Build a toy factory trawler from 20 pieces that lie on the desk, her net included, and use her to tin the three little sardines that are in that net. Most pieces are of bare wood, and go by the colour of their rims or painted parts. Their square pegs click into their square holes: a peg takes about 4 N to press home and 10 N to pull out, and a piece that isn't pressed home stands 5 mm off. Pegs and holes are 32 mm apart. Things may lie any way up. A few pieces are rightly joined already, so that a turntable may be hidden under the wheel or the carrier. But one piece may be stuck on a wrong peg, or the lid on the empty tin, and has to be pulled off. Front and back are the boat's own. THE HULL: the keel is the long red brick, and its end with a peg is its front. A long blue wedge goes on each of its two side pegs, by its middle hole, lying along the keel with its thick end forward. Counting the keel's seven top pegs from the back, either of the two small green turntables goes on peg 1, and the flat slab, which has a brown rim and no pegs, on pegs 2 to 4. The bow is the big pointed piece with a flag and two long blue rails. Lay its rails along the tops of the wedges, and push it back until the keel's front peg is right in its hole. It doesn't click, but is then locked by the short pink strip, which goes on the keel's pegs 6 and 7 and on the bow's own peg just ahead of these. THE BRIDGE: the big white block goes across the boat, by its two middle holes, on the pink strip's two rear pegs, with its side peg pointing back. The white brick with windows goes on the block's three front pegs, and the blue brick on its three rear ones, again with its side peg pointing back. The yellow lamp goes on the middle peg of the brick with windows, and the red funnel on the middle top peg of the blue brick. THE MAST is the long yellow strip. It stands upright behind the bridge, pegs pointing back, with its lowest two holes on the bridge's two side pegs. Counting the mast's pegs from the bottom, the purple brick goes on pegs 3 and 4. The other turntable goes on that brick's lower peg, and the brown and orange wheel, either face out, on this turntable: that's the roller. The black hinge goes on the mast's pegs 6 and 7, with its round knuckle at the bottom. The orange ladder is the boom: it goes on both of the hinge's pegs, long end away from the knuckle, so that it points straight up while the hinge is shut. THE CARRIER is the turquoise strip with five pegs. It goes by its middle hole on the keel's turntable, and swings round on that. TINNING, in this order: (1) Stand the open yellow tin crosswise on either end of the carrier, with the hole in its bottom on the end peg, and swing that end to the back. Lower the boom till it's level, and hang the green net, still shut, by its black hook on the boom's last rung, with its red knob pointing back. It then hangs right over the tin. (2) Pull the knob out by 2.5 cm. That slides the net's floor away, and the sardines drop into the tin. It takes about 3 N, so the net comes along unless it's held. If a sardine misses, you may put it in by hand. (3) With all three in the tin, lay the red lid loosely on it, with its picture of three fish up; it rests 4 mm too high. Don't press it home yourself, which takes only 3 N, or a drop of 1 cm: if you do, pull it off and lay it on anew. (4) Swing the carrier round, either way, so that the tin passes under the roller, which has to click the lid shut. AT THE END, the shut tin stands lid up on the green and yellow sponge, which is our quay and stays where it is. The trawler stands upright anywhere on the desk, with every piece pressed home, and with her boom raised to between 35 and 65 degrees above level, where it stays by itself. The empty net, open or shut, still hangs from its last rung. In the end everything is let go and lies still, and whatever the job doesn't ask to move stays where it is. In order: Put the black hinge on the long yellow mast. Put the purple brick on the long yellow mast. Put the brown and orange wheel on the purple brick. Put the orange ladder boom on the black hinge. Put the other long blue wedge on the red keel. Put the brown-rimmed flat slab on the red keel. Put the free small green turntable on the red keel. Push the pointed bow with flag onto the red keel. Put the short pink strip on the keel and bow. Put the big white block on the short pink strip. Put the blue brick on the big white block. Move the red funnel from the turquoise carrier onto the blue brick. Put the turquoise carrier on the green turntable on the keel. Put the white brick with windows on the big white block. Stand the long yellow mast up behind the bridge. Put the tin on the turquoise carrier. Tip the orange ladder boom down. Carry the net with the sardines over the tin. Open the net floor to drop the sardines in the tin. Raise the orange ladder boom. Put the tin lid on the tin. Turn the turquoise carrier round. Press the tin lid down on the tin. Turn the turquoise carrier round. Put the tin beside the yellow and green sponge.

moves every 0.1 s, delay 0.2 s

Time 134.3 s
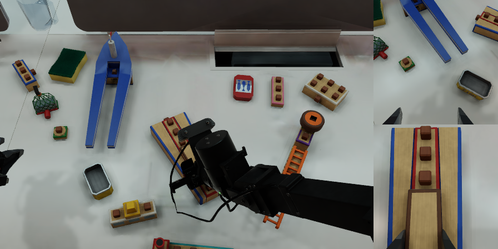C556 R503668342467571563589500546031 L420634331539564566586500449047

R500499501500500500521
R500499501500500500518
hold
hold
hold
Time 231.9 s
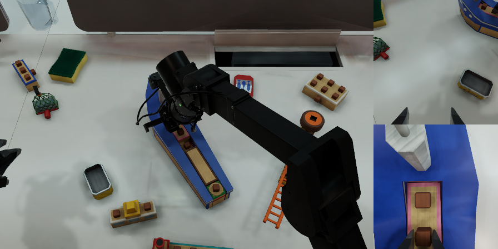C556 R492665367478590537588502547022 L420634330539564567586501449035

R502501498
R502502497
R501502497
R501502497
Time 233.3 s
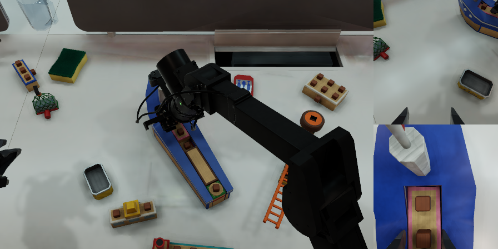C556 R492664368477590538588502547031 L420634330539564567586501449035

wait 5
R501492498
R503486496
R509476491501502500500
R514470487
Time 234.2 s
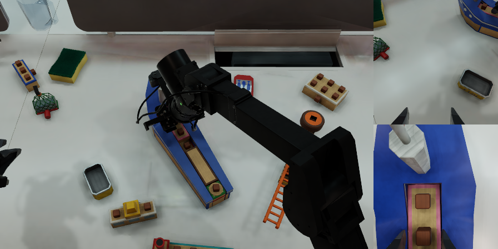C556 R492663367477590538588502547031 L420634330539564567586501449035

R525475493502508499540
R534484501503514499540
R533494505503514498540
R534495508504515499524
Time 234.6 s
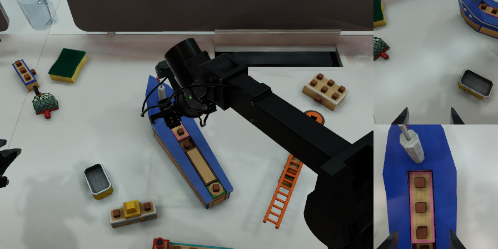C556 R499652363480589542591501541064 L420634330539564567586501449035

R535494509505516499512
R530495508504514499500
R531496510505514499500
R534498510505516499500
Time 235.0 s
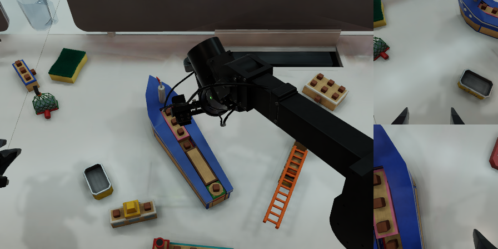C556 R512650366490587548597499523087 L420634330539564567586501449035

R530498510504514499500
R532498511505514499500
R534499511505515499500
R530499510504514499500
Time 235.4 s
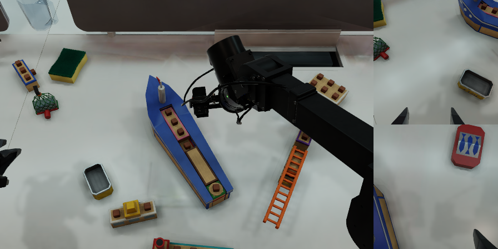C556 R523650368499585553600497507087 L420634330539564567586501449035

R531499511505515499500
R534500511505516499500
R531500510505514499500
R533500511505514498500
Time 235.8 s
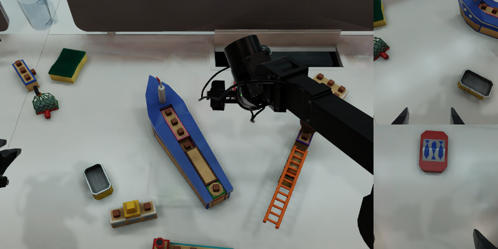C556 R535650371509582556599497489087 L420634330539564567586501449035

R536501512505515498500
R531501511504514498500
R532503511504514499500
R535505513504516499500
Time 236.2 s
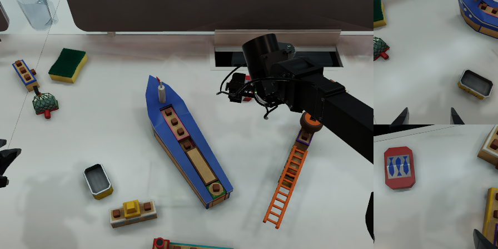C556 R546650375518579558597497474087 L420634330539564567586501449035

R532506512504514498500
R534507512504515498500
R535506514505515498500
R533507513504514498500
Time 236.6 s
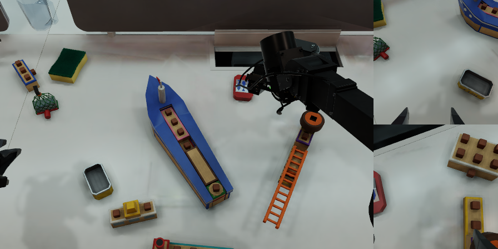C556 R559651379530576558590498456087 L420634330539564567586501449035

R534508514504514498500
R536508515504514498500
R531509513503513498500
R527508512503511498500
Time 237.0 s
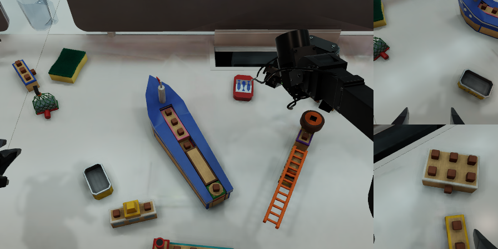C556 R571653383540573555581499442087 L420634330539564567586501449035

R522507510503509498500
R519506509503508499500
R516505508502507499500
R512504506502505498500
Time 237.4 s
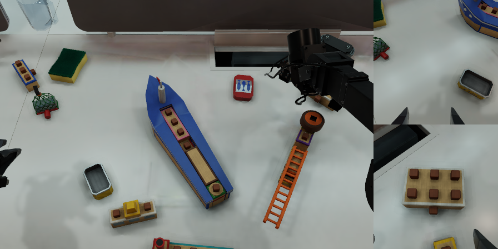C556 R579656387546571553574501433087 L420634330539564567586501449035

R509505504501503498500
R507507505
R507509505
R506508504
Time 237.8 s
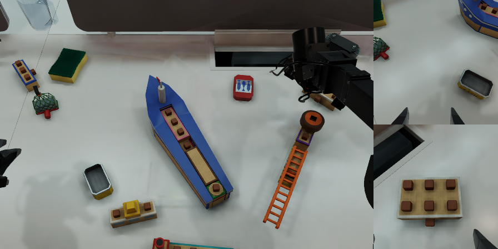C556 R582656389548570553572503431087 L420634330539564567586501449035

R502505502499500499500
R498504500498498499500
R498504500
R499504500
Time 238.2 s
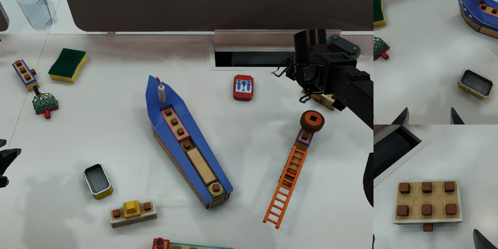C556 R583658389548570552572502430087 L420634330539564567586501449035

R500504499
R500504499
R500504499
R500504499
R500504499
R500504499
R500504500
R500503500
R501502500
R501502500
